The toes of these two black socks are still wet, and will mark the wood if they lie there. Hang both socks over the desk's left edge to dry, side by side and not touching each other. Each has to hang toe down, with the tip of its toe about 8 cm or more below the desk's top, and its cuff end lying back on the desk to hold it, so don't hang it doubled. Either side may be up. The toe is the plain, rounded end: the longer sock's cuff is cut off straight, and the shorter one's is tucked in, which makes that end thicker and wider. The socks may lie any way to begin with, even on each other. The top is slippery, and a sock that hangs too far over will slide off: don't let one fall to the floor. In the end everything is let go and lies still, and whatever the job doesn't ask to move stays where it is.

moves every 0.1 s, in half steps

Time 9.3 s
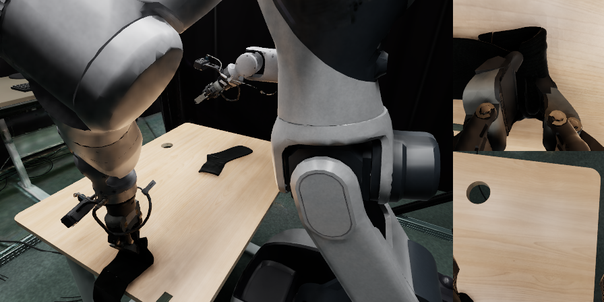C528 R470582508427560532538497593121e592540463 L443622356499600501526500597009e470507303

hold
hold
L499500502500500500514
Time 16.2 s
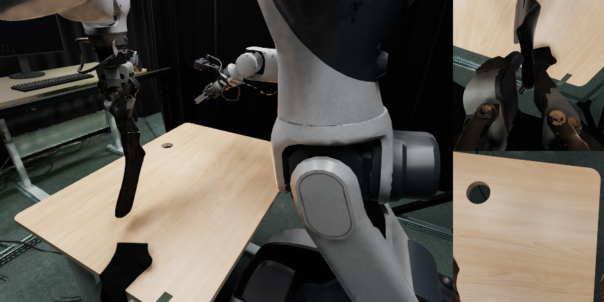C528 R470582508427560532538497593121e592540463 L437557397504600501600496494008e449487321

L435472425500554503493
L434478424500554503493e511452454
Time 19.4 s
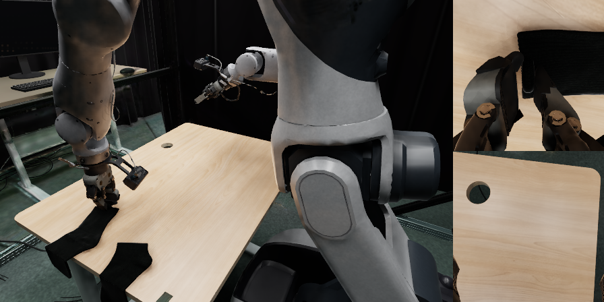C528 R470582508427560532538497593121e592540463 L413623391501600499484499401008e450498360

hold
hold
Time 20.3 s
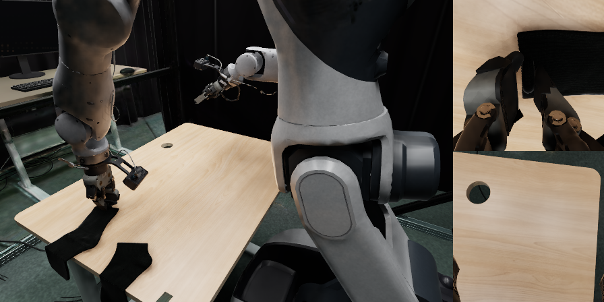C528 R470582508427560532538497593121e592540463 L413623391501600499484499401008e450498360

L500500500500500500510
L500500500500500500507
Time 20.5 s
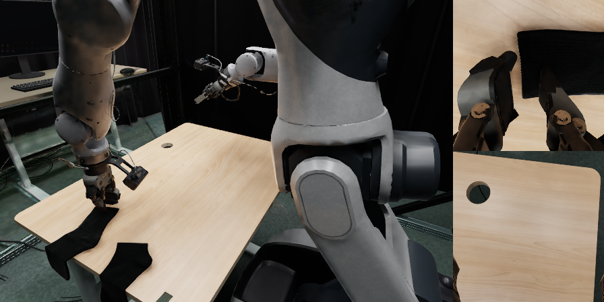C528 R470582508427560532538497593121e592540463 L413623391501600499484499401017e450498360

hold
hold
hold
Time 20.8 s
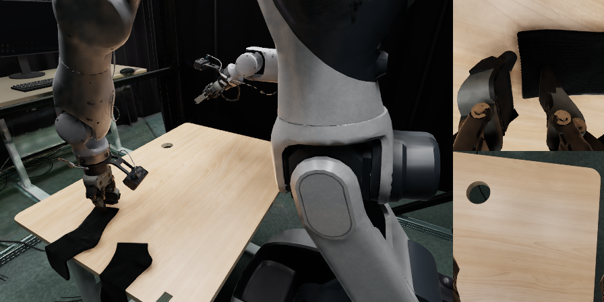C528 R470582508427560532538497593121e592540463 L413623391501600499484499401017e450497359

L503474503500500500513
L505450507500500500513
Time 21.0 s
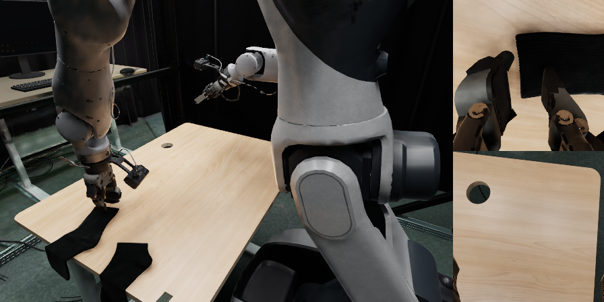C528 R470582508427560532538497593121e592540463 L414620391502600498484498401024e448494358

L506424526502500501536
L514414539502500501529
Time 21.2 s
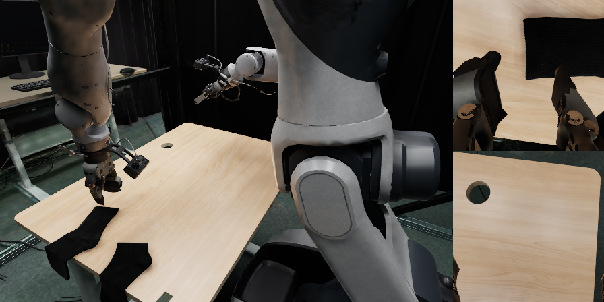C528 R470582508427560532538497593121e592540463 L415613393501600498485498401046e446488357

L524416555503500500533
L527422560503500500518
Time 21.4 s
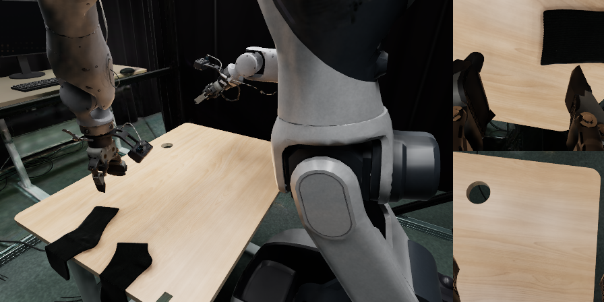C528 R470582508427560532538497593121e592540463 L417605398501600498485498401065e444481356

L530434560503502500510
L528444556
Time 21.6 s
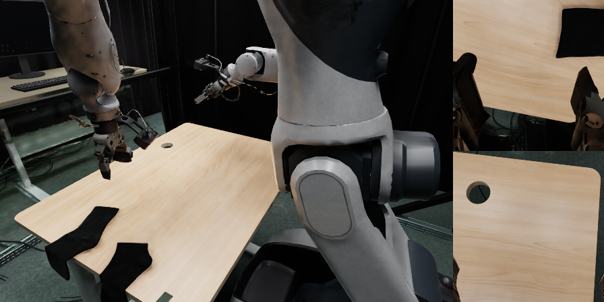C528 R470582508427560532538497593121e592540463 L420600402501600499485499401071e443478357

L523456549
L523464547
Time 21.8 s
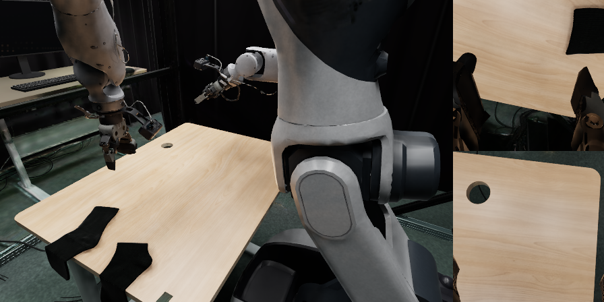C528 R470582508427560532538497593121e592540463 L423595408501600499485499401071e443475358

L513480527
L505492512
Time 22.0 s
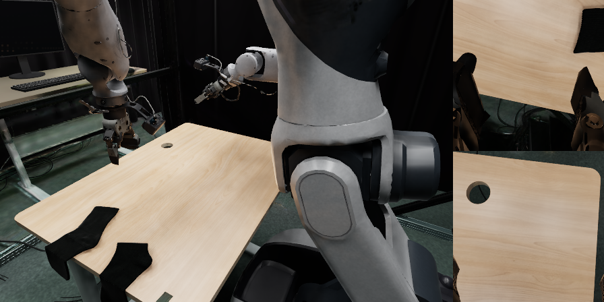C528 R470582508427560532538497593121e592540463 L424593410502600499485499401071e443474359

hold
hold
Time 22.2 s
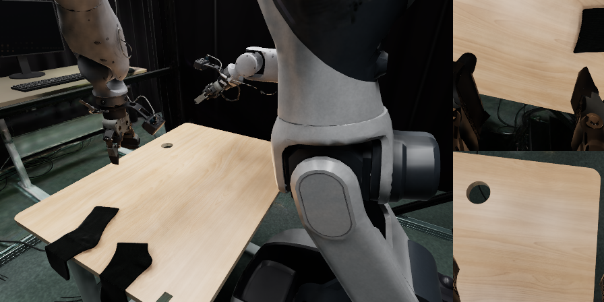C528 R470582508427560532538497593121e592540463 L424593410502600499485499401071e443474359

hold
hold
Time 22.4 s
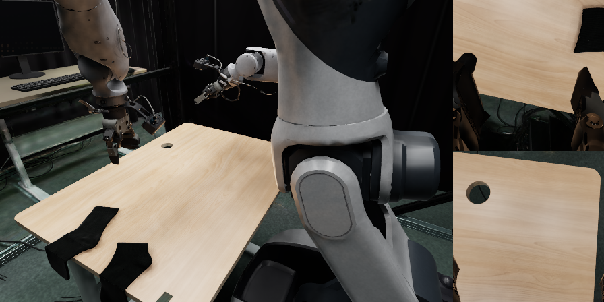C528 R470582508427560532538497593121e592540463 L424593410501600499485499401071e443474359

hold
hold
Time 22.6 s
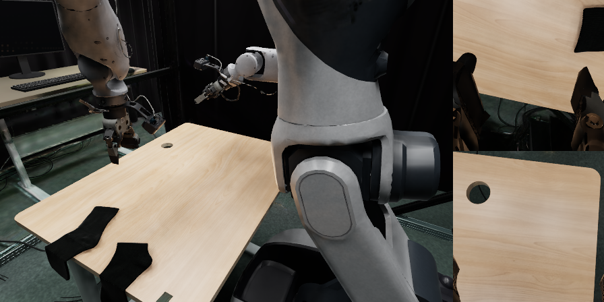C528 R470582508427560532538497593121e592540463 L424593410501600499485499401071e443474359

hold
hold
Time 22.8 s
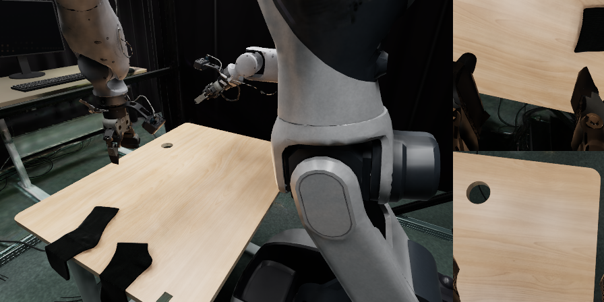C528 R470582508427560532538497593121e592540463 L424593410501600499485499401071e443474359

hold
hold
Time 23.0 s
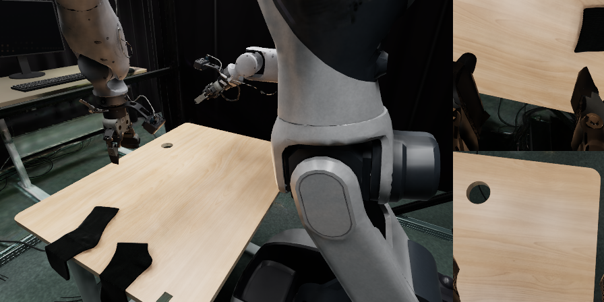C528 R470582508427560532538497593121e592540463 L424593410501600499485500401071e443474359

hold
hold
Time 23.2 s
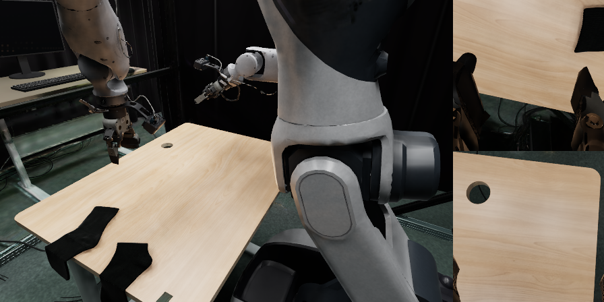C528 R470582508427560532538497593121e592540463 L424593410501600499485500401071e443474359

done
